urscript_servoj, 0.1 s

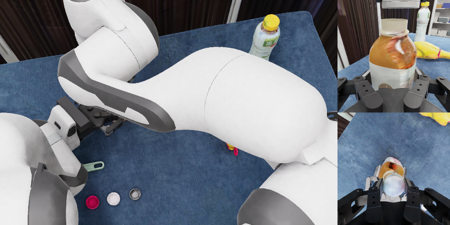R joints 9 28 23 -95 -13 120 38, 593 67 205, 0 -1 -100, -73 -68 1, 38. L joints -13 33 12 -128 -123 111 114, 598 71 84, 55 -79 -26, -82 -57 1, 64. Camera 153 3 1038, 37 -6 -93, -15 -99 0
servoj([0.1509, 0.4936, 0.4032, -1.6576, -0.2226, 2.1023, 0.6592]) # right
rq_move(142) # right
servoj([-0.2298, 0.5805, 0.2071, -2.2320, -2.1430, 1.9408, 1.9926]) # left
rq_move(63) # left

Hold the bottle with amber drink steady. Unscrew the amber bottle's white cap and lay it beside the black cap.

servoj([0.1451, 0.4805, 0.4091, -1.6558, -0.2106, 2.0910, 0.6444]) # right
rq_move(255) # right
servoj([-0.2324, 0.5780, 0.2057, -2.2382, -2.1446, 1.9381, 1.9982]) # left
rq_move(182) # left
